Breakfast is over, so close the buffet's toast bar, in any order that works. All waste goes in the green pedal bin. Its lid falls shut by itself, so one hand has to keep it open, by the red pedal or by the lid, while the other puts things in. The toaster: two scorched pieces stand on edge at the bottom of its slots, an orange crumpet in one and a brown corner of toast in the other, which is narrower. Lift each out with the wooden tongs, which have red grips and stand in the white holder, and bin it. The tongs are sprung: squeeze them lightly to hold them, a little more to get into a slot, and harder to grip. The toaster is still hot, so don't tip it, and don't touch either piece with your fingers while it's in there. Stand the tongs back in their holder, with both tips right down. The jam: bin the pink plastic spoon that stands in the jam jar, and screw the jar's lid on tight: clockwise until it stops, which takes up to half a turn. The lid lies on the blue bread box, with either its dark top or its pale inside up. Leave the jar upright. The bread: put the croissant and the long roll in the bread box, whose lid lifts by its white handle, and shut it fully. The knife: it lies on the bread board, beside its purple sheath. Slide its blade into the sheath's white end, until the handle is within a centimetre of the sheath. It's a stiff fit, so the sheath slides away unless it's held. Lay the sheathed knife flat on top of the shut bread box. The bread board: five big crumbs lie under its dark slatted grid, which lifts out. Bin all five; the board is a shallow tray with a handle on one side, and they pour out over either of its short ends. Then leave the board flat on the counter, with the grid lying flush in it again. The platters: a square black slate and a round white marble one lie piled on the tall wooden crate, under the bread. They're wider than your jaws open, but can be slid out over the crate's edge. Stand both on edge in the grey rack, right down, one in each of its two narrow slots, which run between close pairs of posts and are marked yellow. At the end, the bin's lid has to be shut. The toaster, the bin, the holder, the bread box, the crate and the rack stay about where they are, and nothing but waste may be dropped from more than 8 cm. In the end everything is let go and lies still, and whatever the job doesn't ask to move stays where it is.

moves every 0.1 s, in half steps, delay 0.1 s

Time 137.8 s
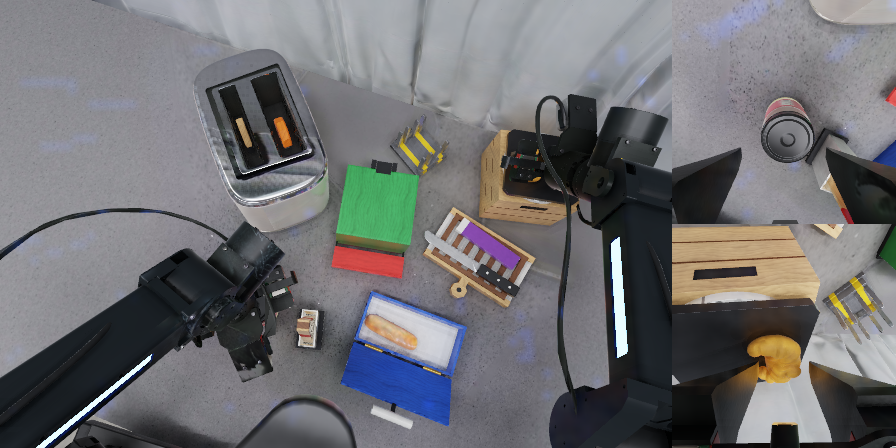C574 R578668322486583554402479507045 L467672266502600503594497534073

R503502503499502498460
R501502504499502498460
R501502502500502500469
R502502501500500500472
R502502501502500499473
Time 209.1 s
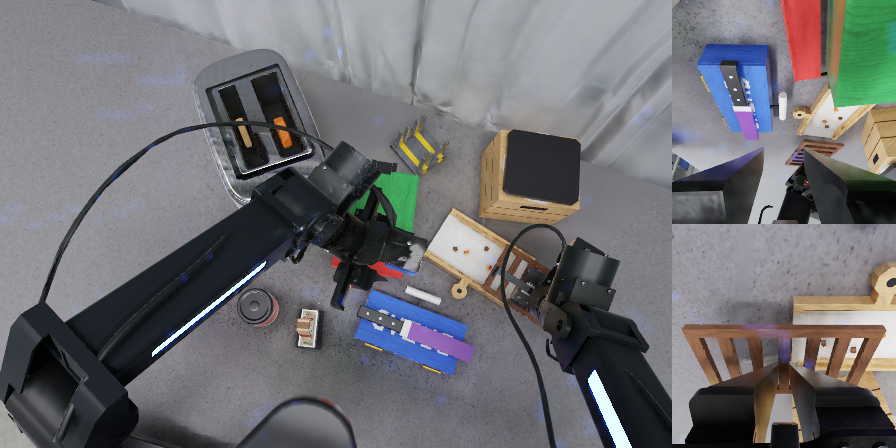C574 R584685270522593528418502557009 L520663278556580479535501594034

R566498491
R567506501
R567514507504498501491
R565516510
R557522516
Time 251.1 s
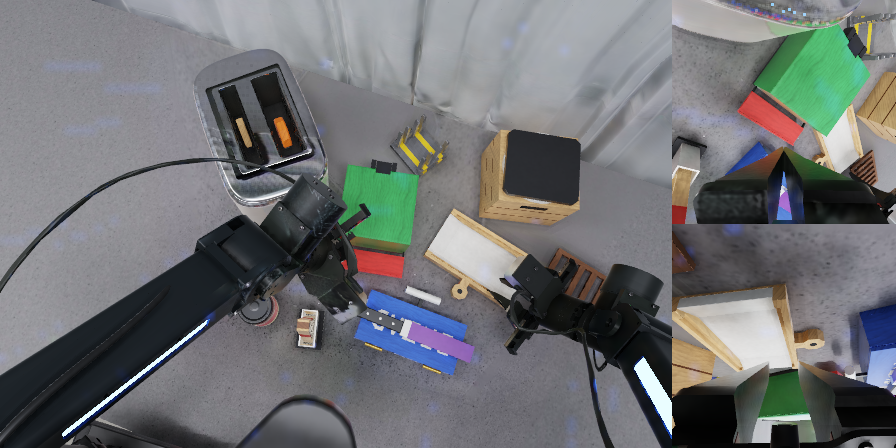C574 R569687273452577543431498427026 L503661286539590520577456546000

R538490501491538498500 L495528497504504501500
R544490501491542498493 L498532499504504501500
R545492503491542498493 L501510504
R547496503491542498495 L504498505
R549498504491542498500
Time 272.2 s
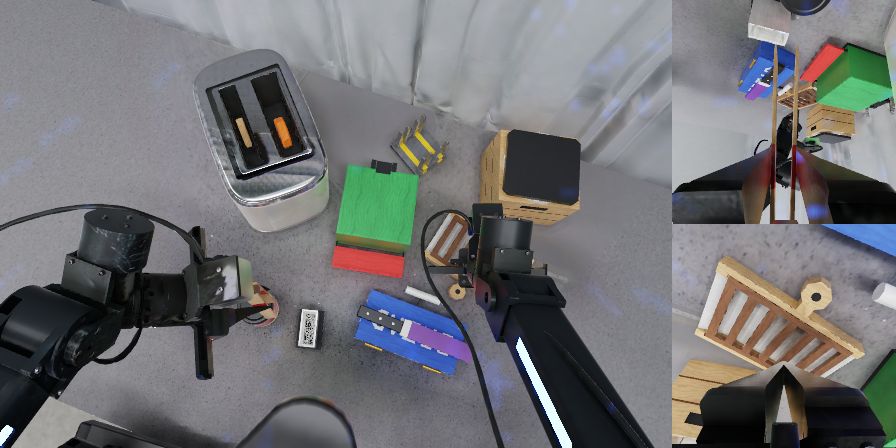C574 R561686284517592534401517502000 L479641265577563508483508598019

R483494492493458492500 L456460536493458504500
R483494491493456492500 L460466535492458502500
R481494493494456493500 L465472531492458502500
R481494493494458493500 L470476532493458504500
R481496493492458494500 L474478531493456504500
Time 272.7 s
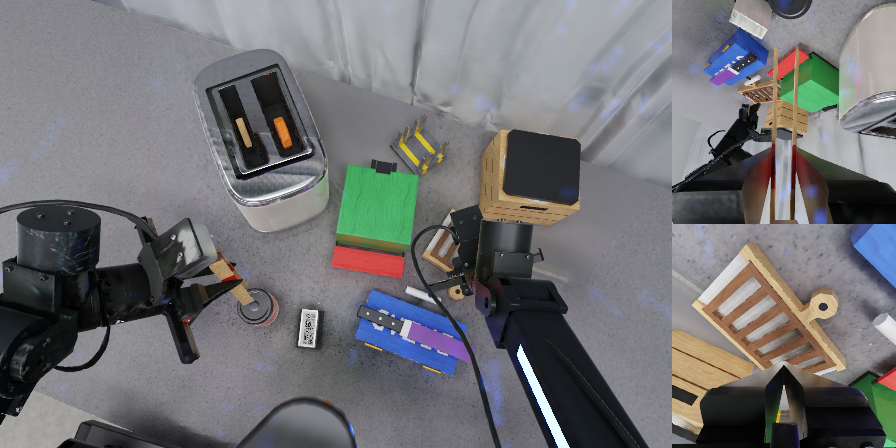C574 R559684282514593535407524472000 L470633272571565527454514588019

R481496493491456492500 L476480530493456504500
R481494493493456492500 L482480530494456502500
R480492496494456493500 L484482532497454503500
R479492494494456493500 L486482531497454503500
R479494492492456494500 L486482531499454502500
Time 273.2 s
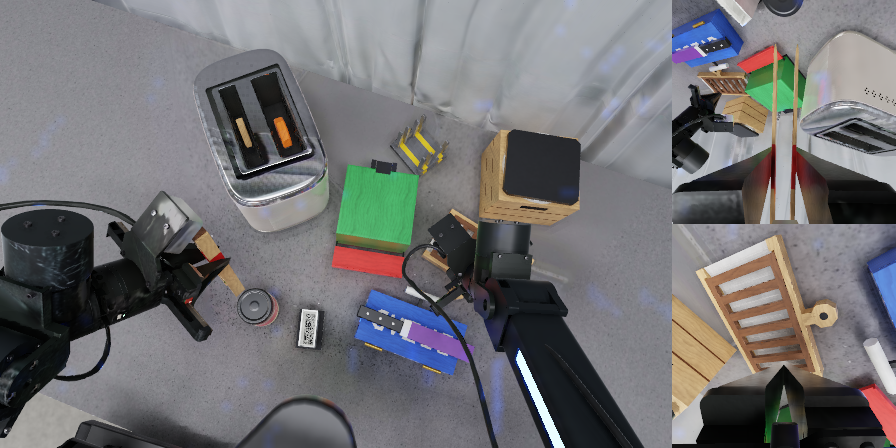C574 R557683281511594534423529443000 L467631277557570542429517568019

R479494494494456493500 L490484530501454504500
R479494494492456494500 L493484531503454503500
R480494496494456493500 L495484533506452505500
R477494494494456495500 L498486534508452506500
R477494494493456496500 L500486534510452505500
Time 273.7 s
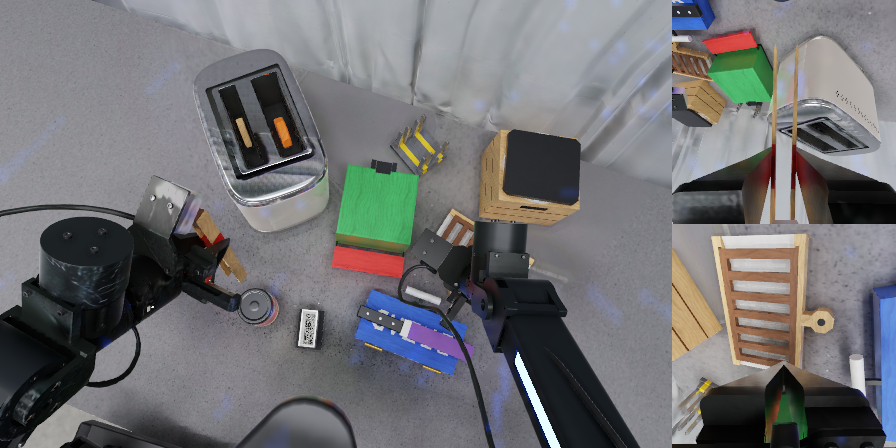C574 R554681280508594532449531420000 L467630282538573556410515541019

R477494494492456494500 L501486533512452505500
R477494494492456494500 L506486534512452507500
R477494492492456494500 L508486533513452509500
R477494492493458496500 L507488531513452509500
R475494493493456496500 L508492527513452509500
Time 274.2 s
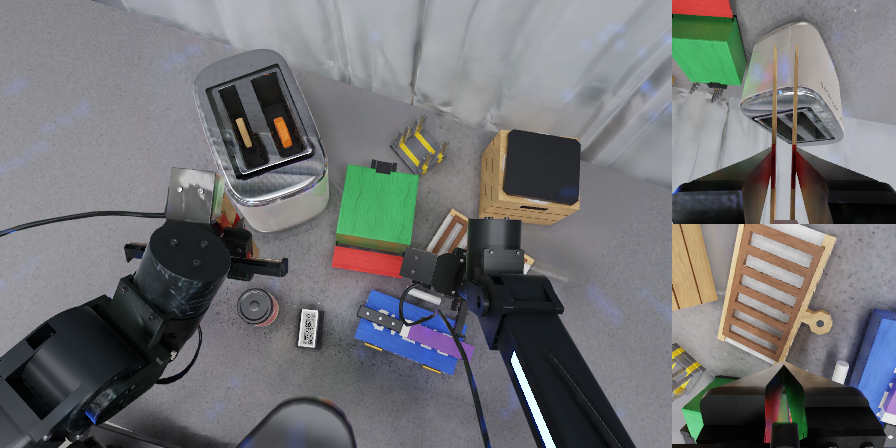C574 R551680279506596529479529407000 L471630288512572569401506511019

R473496493494456495500 L510494528513452509500
R473496493495456497500 L514494527513452509500
R473494493493456498500 L514494525513454509500
R473494493493456498500 L513494523513456509500
R469496493495456497500 L508492519511464507500
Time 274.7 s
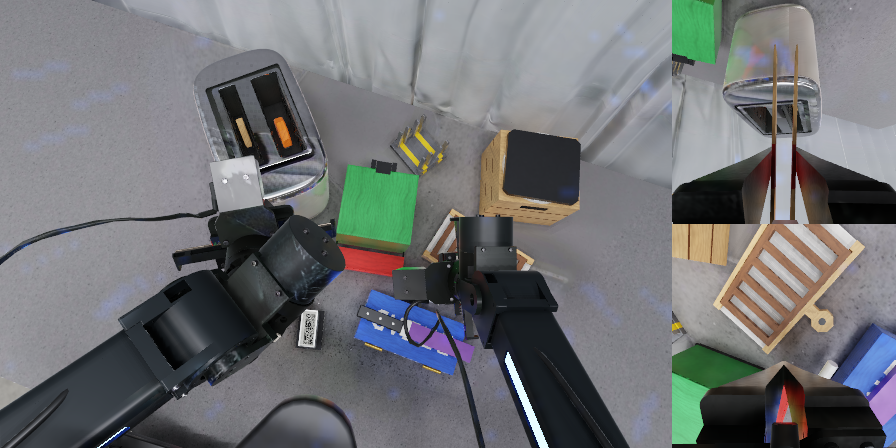C574 R548678279503596527512526404000 L478631293485568572402500480019

R469498493493456498500 L500492515511472507500
R469498493494456500500 L493490511508484506500
R471500494494456500500 L492490507508492506500
R471504492493454498500 L491488505507494504500
R469504493493454498500 L491488505507496504500
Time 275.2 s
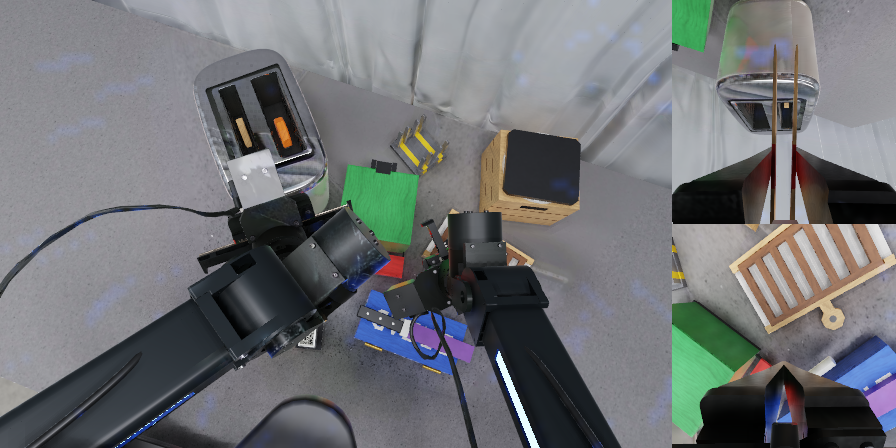C574 R543677279500597525544523413000 L479631295474566571406499466019

R469508493491456498500 L491488505506496505500
R469510495491456498500 L492488507506498505500
R469512495491456498500 L492488507506498505500
R469512495493456498500 L493490506506498505500
R471514494493456498500 L493490506506498505500
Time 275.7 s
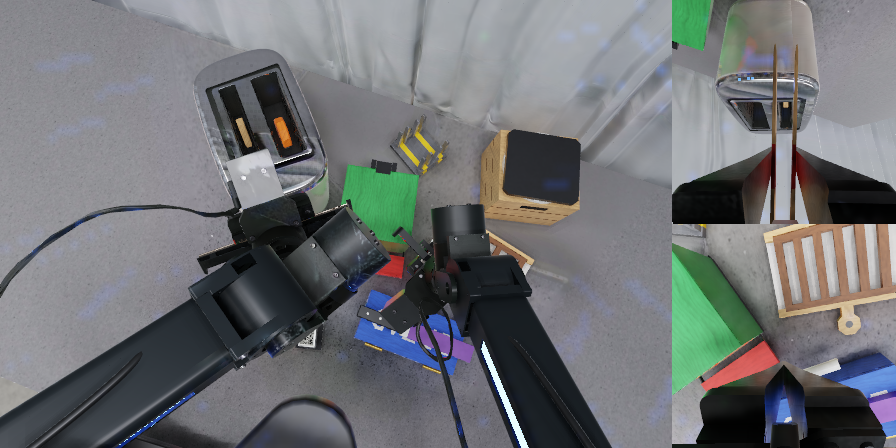C574 R538677280498597522572517432000 L479631295474565571406499466019

R472516496491456498500 L493490506506498505500
R472518498491456498500 L493488506506498505500
R472522496491456498500 L492490507506498505500
R474526497491456497500 L491490505506498505500
R477526499491458497500 L493490504506496505500
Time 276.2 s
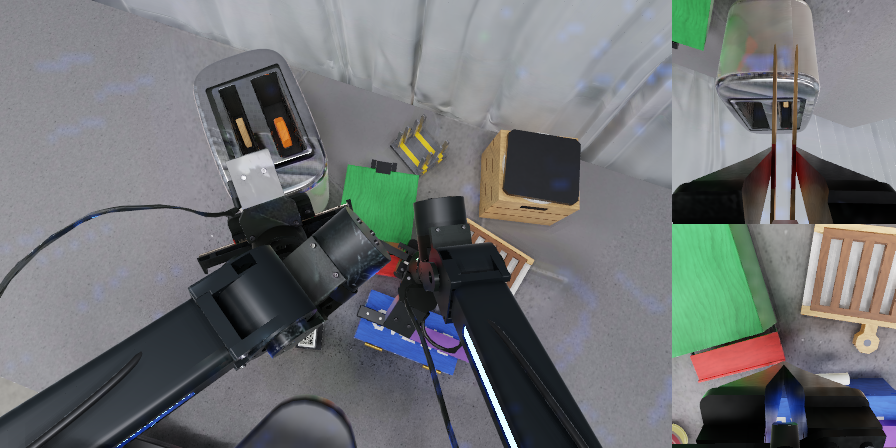C574 R533680282496598519590511459000 L479631295474565571406499466019

R482520495492470500500 L492490507506496505500
R486518494494478500500 L492490507506498505500
R486518496494480500500 L492490507506498505500
R486520496494480500500 L493490506507498504500
R488520495494480500500 L491490505506498505500
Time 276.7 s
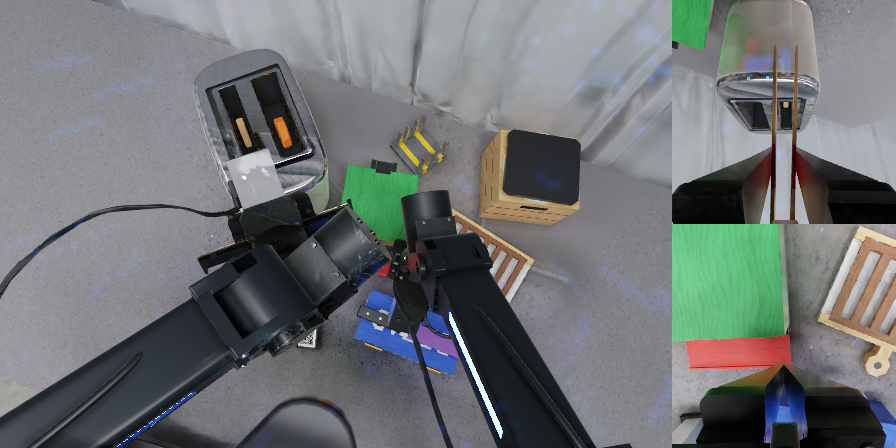C574 R530684284496599516597508478000 L479631295474565571406499466019

R492514494494486502500 L491488505506498505500
R490514495494486502500 L491488505506498507500
R489516497494484500500 L491488505506498507500
R490514495492488502500 L491488505506498505500
R493510490492494502500 L491488505506498505500
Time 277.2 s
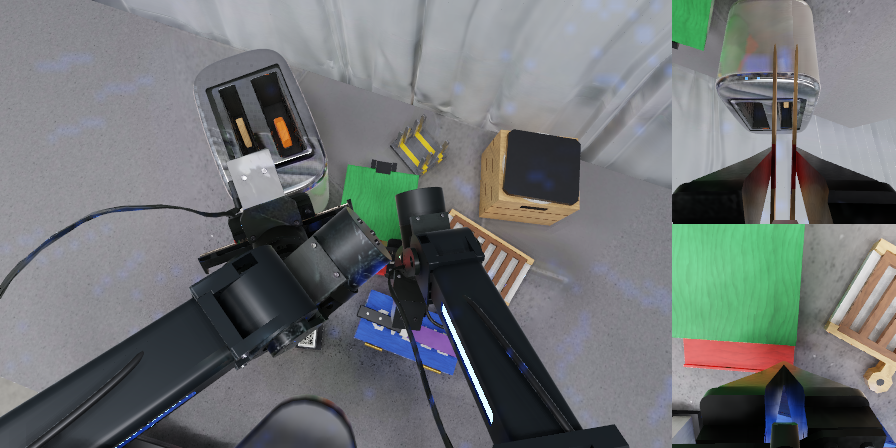C574 R529686285496599515599506490000 L479631295474565571406499466019

R494506487494498502500 L491488505506498505500
R494508487494500502500 L491488505506498505500
R495508489494500502500 L491488505506498505500
R497506490494500502500 L493490504506498505500
R497506490494500502500 L495494504
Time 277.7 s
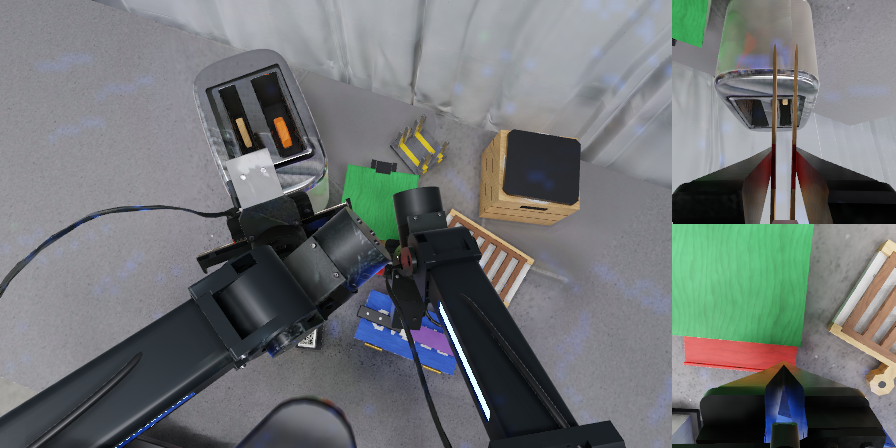C574 R528687285496599514599506491000 L479630295473564572406499465019

R497506490494500502500 L496496501
R497506488494500502500
R497508488494500502500
R497506490
R497506490
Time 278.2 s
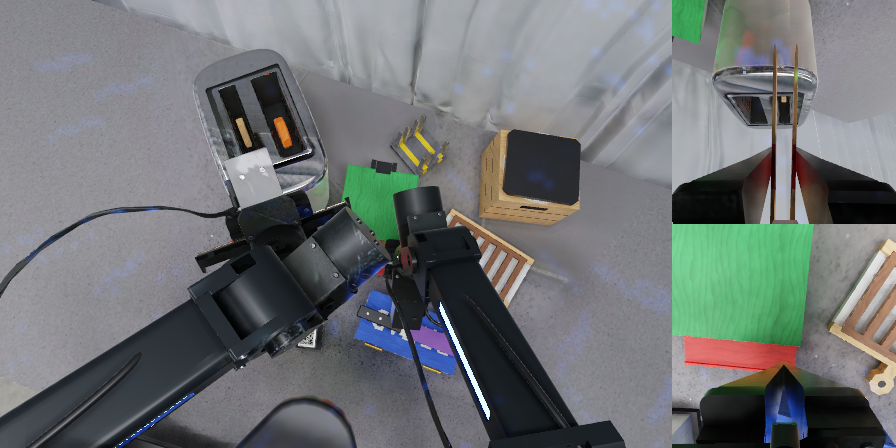C574 R528686285496599514599506491000 L479630295472563572406498465019

R497506490
R497506490
R498506492
R498506492 L495482512
R498504492 L490464524
R496504495 L482438543498500501500
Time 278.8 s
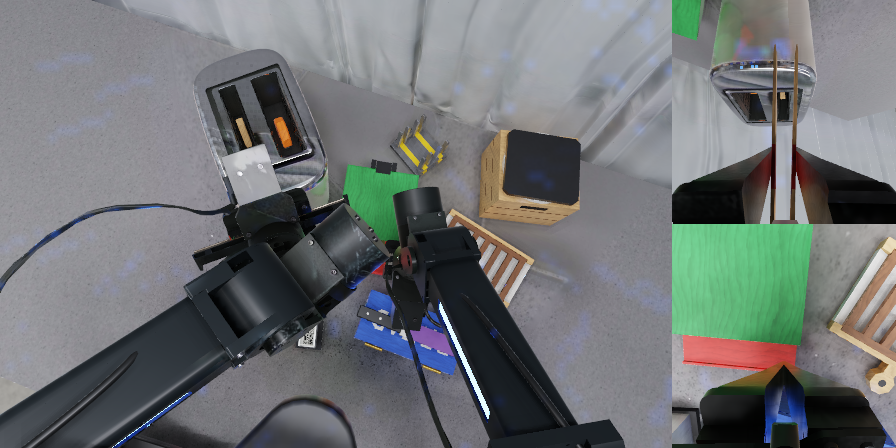C574 R528687284496599514599505491000 L478627297471562573406498465019

R496504495 L477428555
R496504495 L476444559494502500500
R496502495 L478466559492502500500
R496502495 L482480558492504500500
R497502497 L481492562494504500500
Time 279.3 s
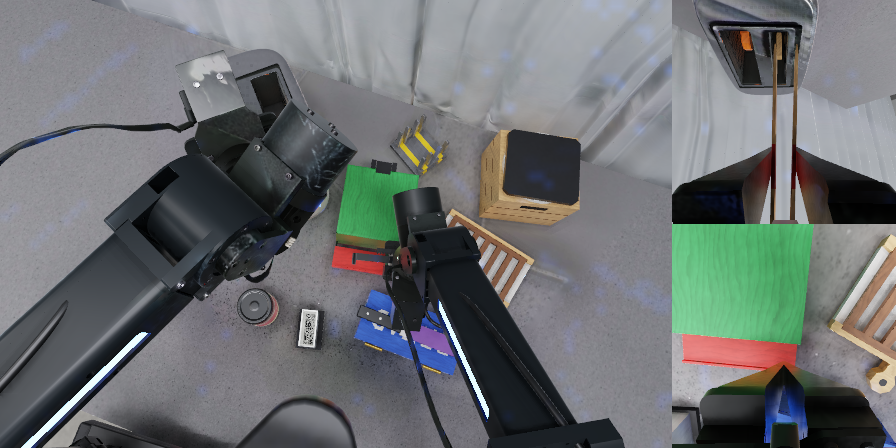C574 R528687284496599513599506491000 L471613311470563572407498463019

R497502497 L480500566496504499500
R497502497 L483506570
L486516571500504494500
L488526572502504491500
L490530572502504491500
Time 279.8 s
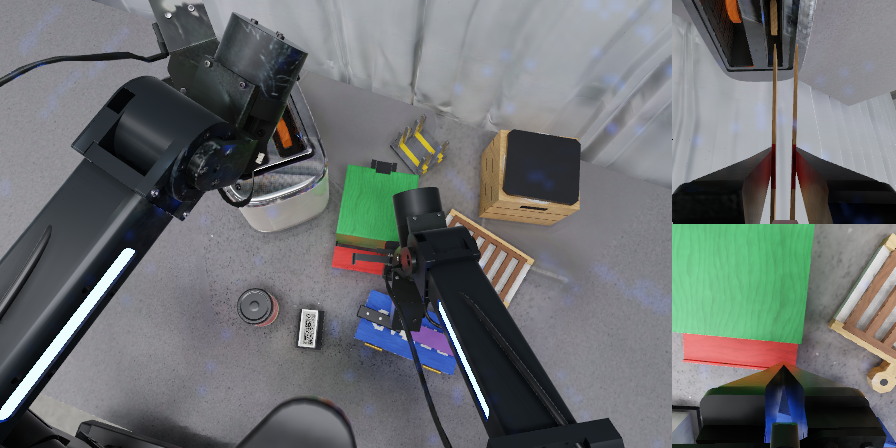C574 R528687284495599513599506491000 L464613326470564571407498463019

L497536561502504493500
L502536549502504493500
L503534539502504493500
L503532532501504496500
L504526528501504496500
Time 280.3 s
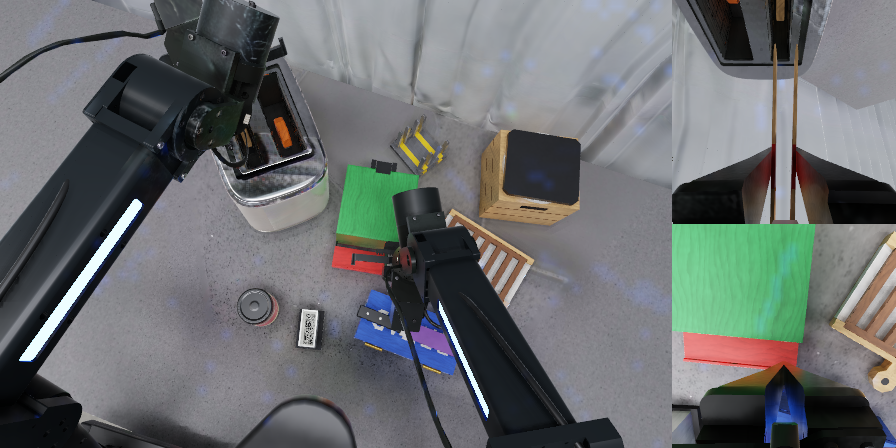C574 R528687284495599512599506491000 L461620337472564571407501463019

L508520521501504496500
L507518517
L506518515
L505520517
L505522517
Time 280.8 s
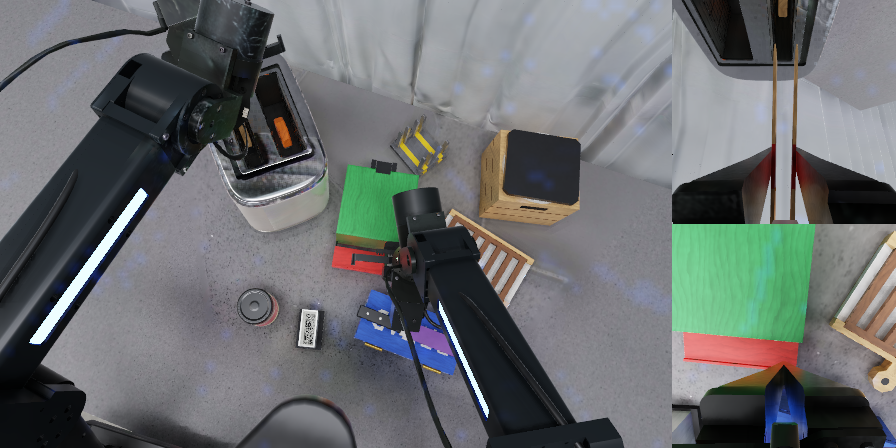C574 R528687284495599512599506491000 L461623340473564572407501464019

L507522517
L506520515501502496500
L507514510501502496500
L509510508
L508508506
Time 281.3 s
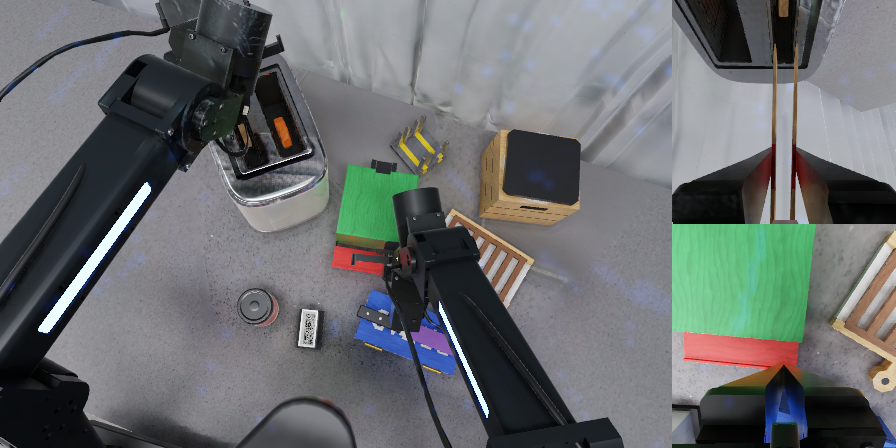C574 R528687284495599512599506491000 L460626342473564572407502463019

L508508506
L508510506
L508508506
L508508506
L508508506
L508508506
L508508506
L506506505
L505502503
hold
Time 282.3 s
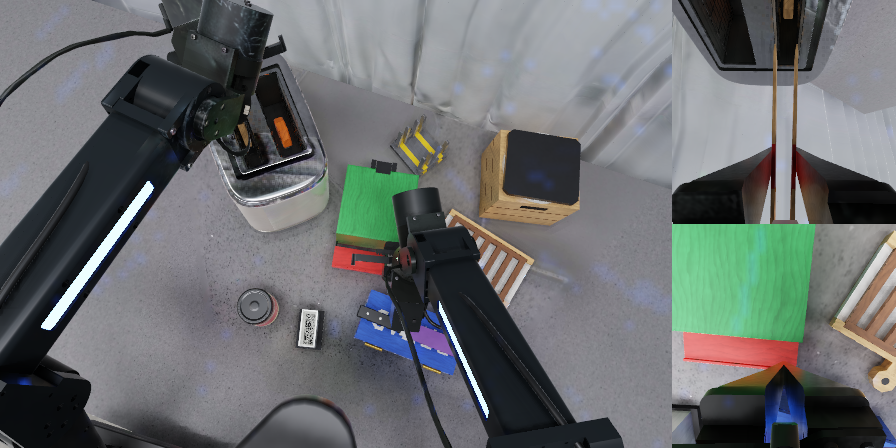C574 R528687284495599512599506491000 L461627343474564572407503464019

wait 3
R500518500 L502500499
R500534500 L501498498499500502500
R500538500
R501530502
R501524502 L497508497
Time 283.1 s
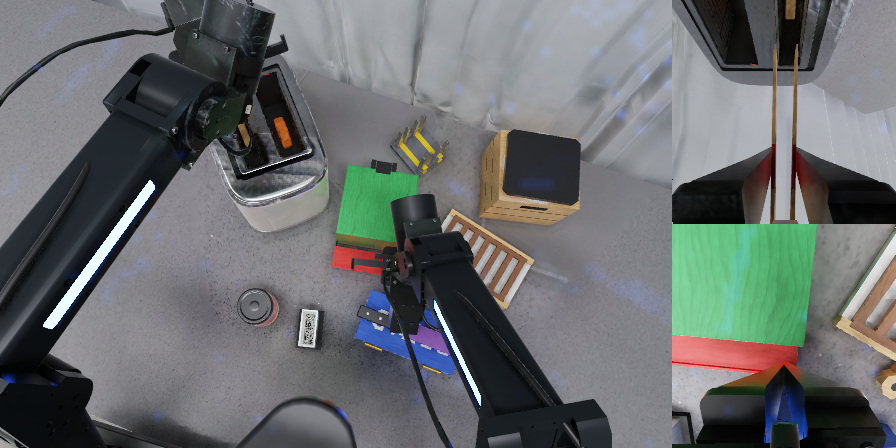C574 R528693283495599511599506491000 L461627343475565572407503465019

R502524499 L498516499
R502528499 L498520499
R501530498 L498518501
R503528495 L498524501
R505528494 L498528501
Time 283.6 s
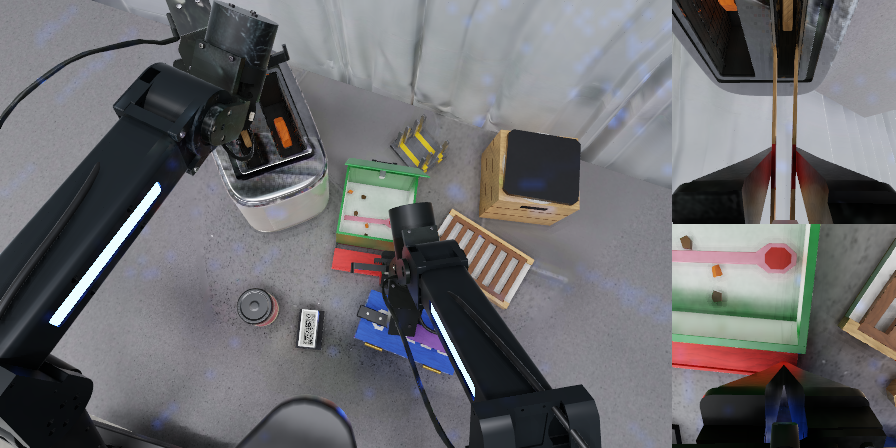C574 R528698282495599513599506491000 L461631342474565571407501464019

R503520495 L498530501
R505518494 L498528501
R505518494 L498514501
R504518493 L499510502
R504518493 L499512502
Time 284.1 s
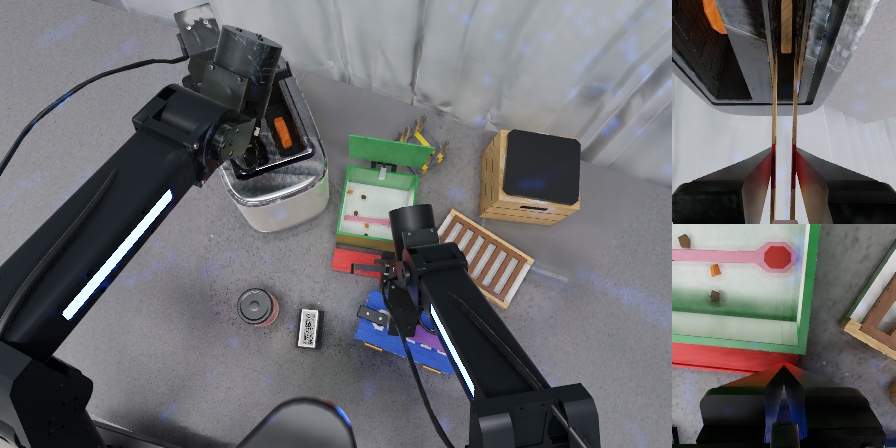C574 R528698282495599513599507491000 L461639342474565571407501464019

R505518494 L498516501
R505518494 L498512499
R504520493 L498512501
R504518493 L498514501
R505518494 L498516501
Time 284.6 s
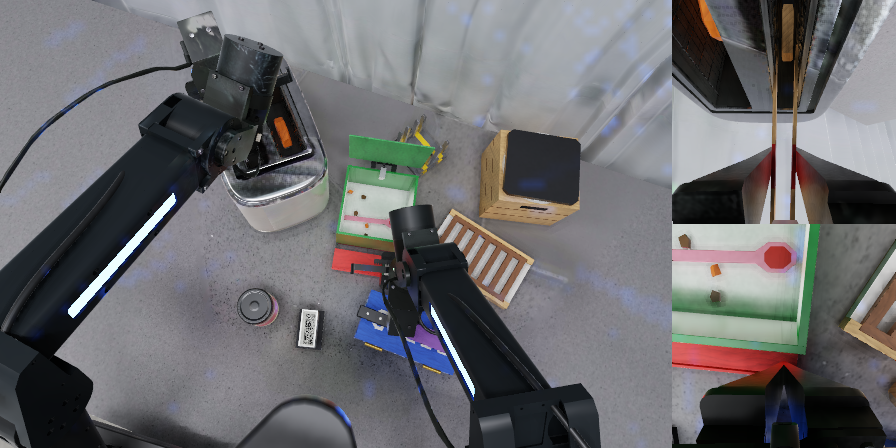C574 R528698282495599513599507491000 L461642342474565571407502464019

R505518494 L498518501
R504518493 L498512501
R504520493 L498504501
R505518494 L498502499
R505518494 L498502499500500500491
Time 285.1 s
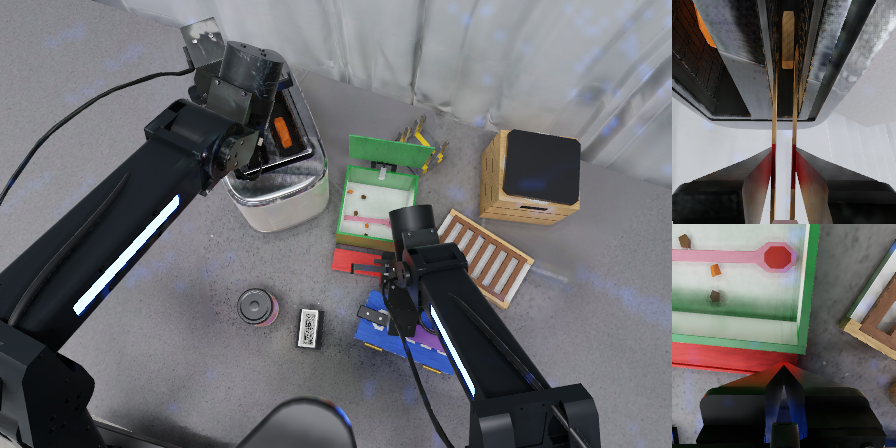C574 R528698282495599513599507491000 L461644342474565572407502464019

R504518493 L498502499500500500491
R504518493 L498500501502500499494
R505518494 L500500500502500499494
R505518494 L500500500500500500494
R504518493 L500500500500500500504
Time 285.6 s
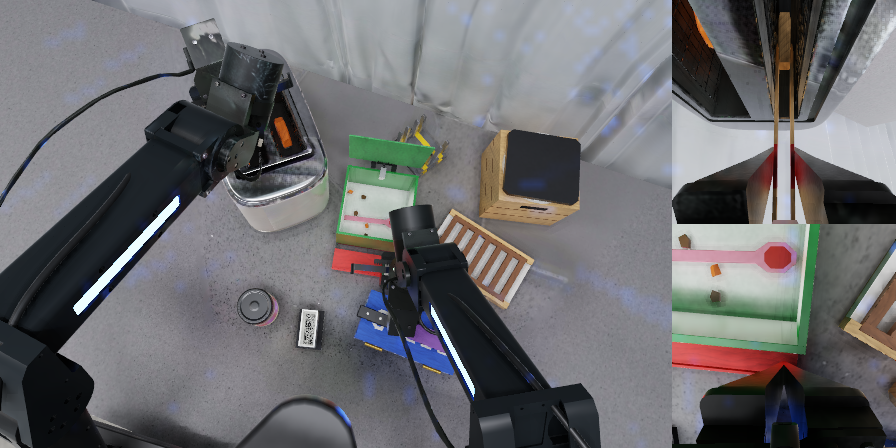C574 R528698282495599513599507491000 L461644342474565572407502465016

R504518493
R505518494
R505518494
R504518493
R504518493
R504518493
R504518493
R504520493
R505518494
R505518494
R504518493
R504518493
R505518494 L500486500
R505520494 L500472500
R505518494 L499460498
R504518493 L498456499
R504518493 L497446497
R505518494 L497436497
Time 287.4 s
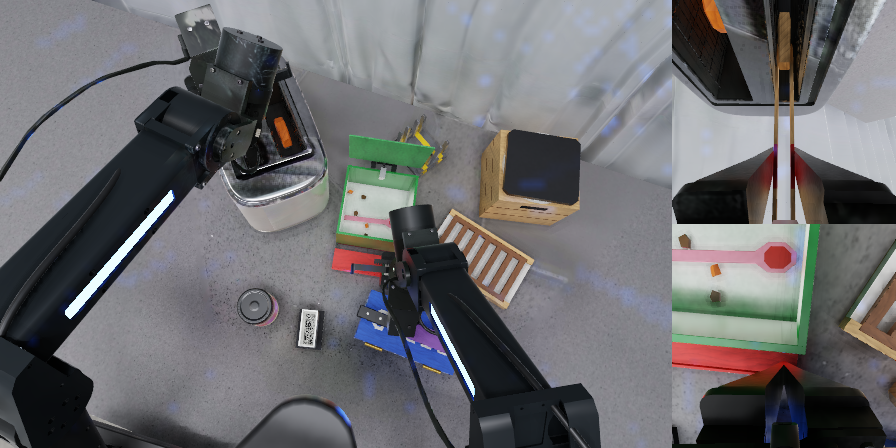C574 R528698282494599513599507491000 L461638343474565572407502465016

R505518494 L497428497
R505518494 L496424495
R504518493 L497428490
R504518493 L495436485
R505518494 L494446458492500500500
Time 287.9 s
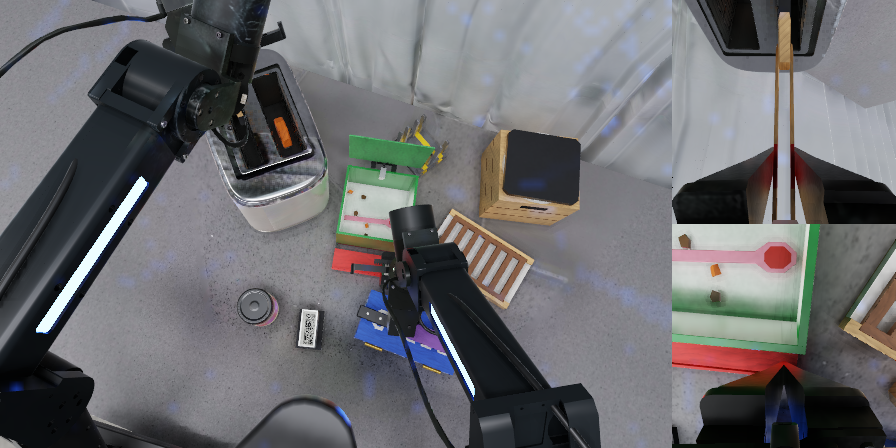C574 R528698282494599513599507491000 L461620343475564573407503465016

R504520493 L491450434489500499500
R505518494 L493458421489500497500
R505518494 L497462420493500496500
R504518493 L498480436493500496500
R504518493 L499492434491500498500
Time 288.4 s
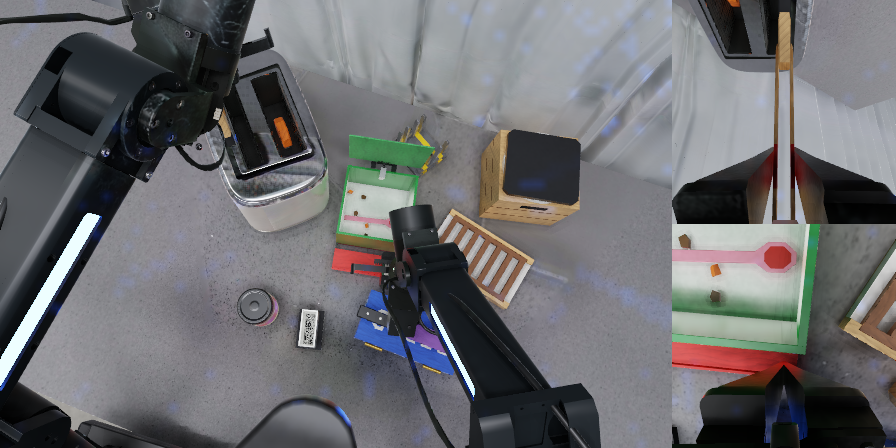C574 R528698282494599513599507491000 L460609329476568569406502465016

R505518494 L501496427491498497500
R505518494 L503494432493498498500
R504518493 L505500432493498498500
R504518493 L506506427491498498500
R505518494 L505506434493496498500
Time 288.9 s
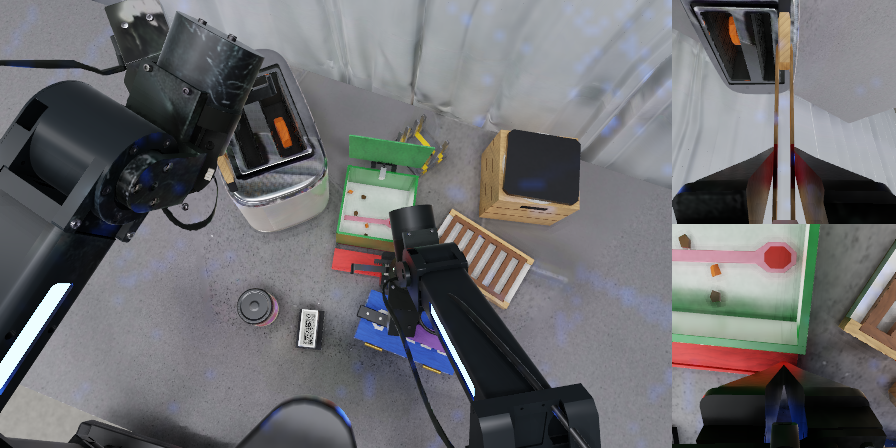C574 R528698282494599513599507491000 L462609313477573564406502465016

R505518494 L510508435493496498500
R504520493 L511516432493494496500
R504518493 L509516439493494498500
R505518494 L519520444496490493500
R505520494 L526528446495486491500
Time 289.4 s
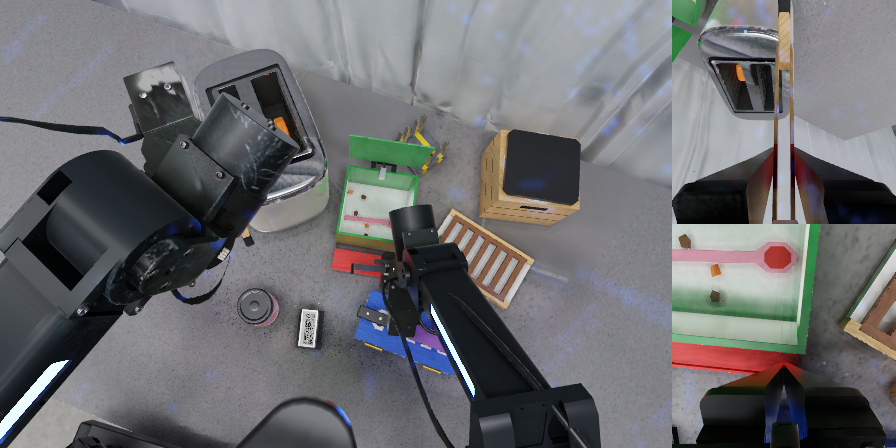C574 R528698282494599513599507491000 L467612298479578559407503464016

R504518493 L524528453495486491500
R504518493 L530534468497482488500
R505518494 L539542478498478486500
R505518494 L537542485496480487500
R504518493 L539542499498482486500
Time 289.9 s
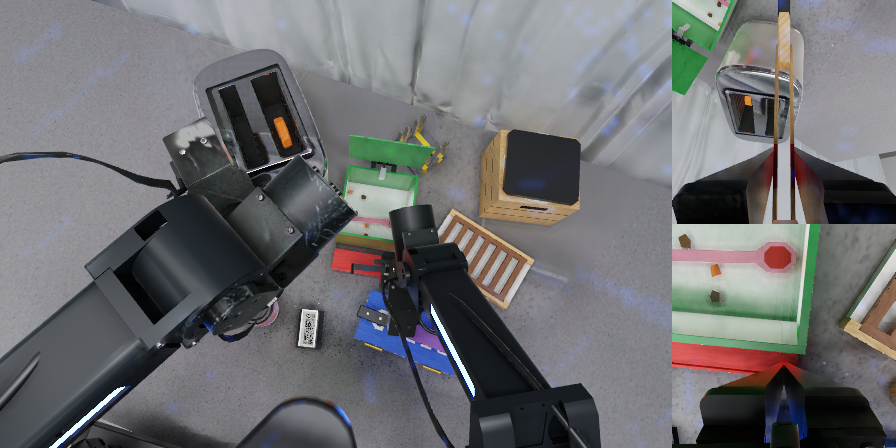C574 R528698282494599513599507491000 L475620290479581554412509453016

R504518493 L550548508498484486500
R505520494 L500500500500500500500
R504518493 L500500500500500500500
R504518493 L482484501
R505518494
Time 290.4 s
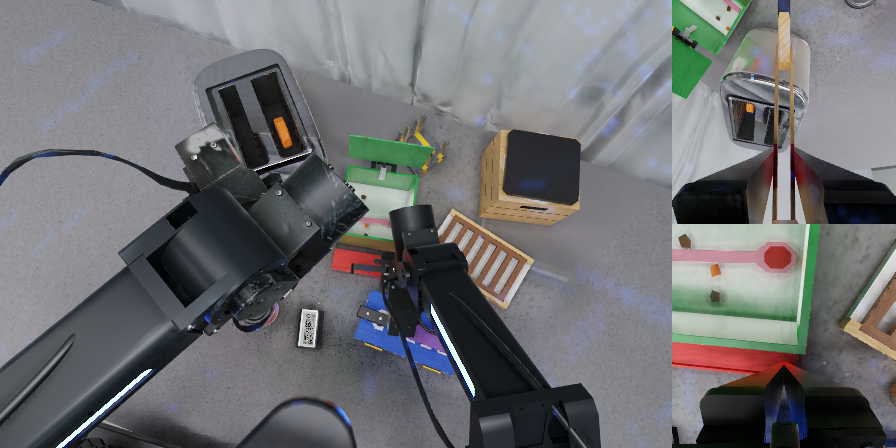C574 R528698282494599513599507491000 L477624291480583552415512449016

R505518494
R504518493 L496498499
R504518493 L496498499
R504518493 L494498487499494498500
R505518494 L493496475498488494500
R505520494 L509518481497484490500
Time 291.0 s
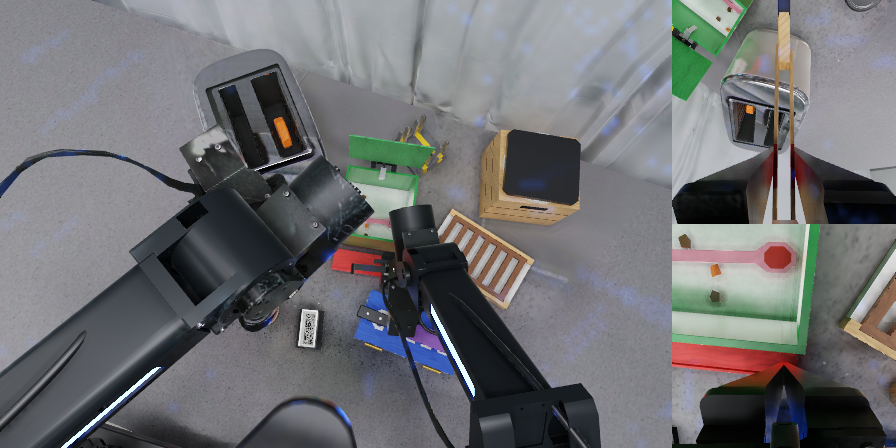C574 R528698282494599513599507491000 L478625291479583552416512447016

R504520493 L529538493496482487500
R504518493 L548548513498486488500
R505518494 L552552528497490490500
R505518494 L530528524500492494500
R504520493 L528524529500494494500
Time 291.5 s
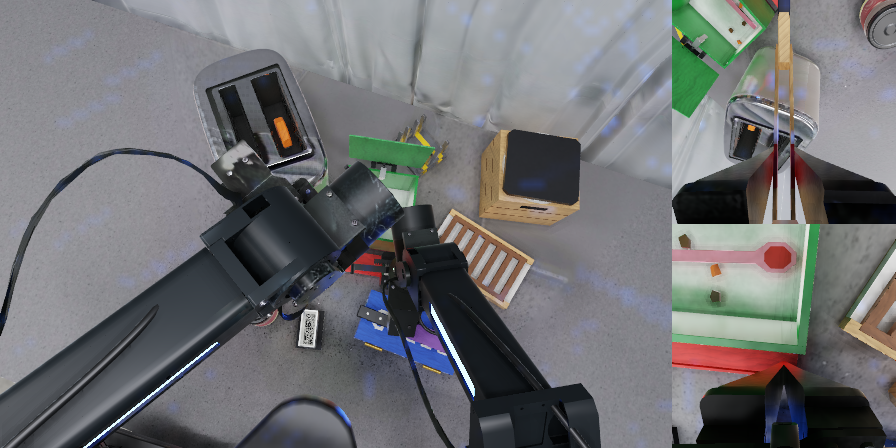C574 R528698282494599513599507491000 L486634292480585548423517438016

R505518494 L534528538500494494500
R505518494 L525524528
R504520493 L527526527497496497500
R504518493 L531524535
R505518494 L523528529498496499500
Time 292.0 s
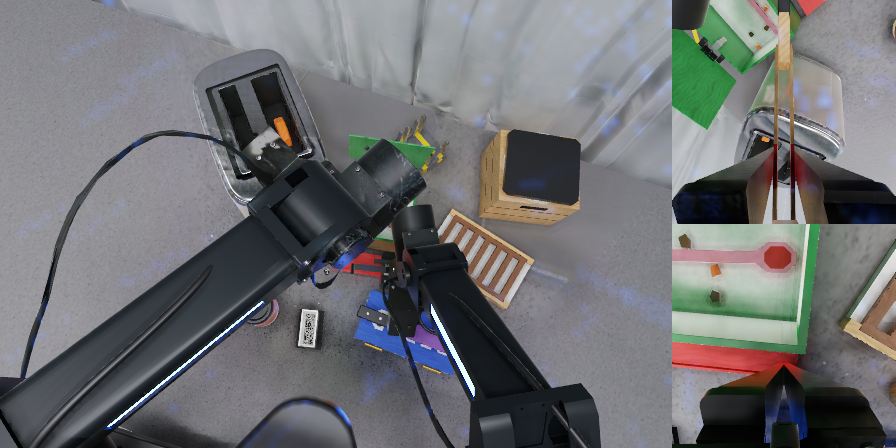C574 R528698282494599513599507491000 L493640300482586548426520436016

R505518494 L519524523
R504518493 L519516523499496498500
R504518493 L519520521
R505518494 L513518515498498499500
R505518494 L507512510
